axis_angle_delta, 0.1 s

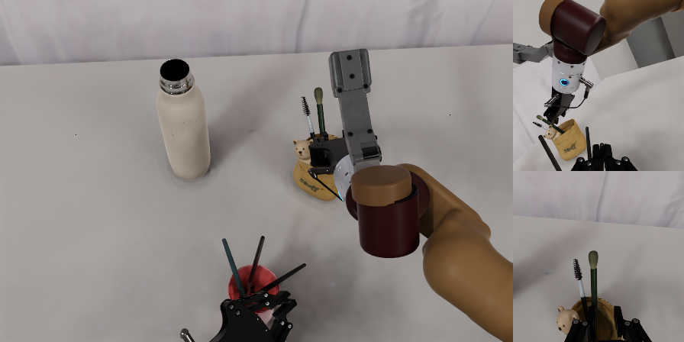R 635 -94 107, 78 -2 -63, 2 -100 6, 21. L 404 3 122, 61 -79 0, -69 -53 -48, 5. Camera 168 60 782, 53 -5 -85, -9 -100 0

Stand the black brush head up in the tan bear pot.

right position: -1.1 0.0 1.3; rotation: 0.99 0.02 -0.11 0.3; gripper: 2.2
left position: -1.0 -0.4 2.4; rotation: -0.83 -0.44 0.34 0.2; gripper: 0.0
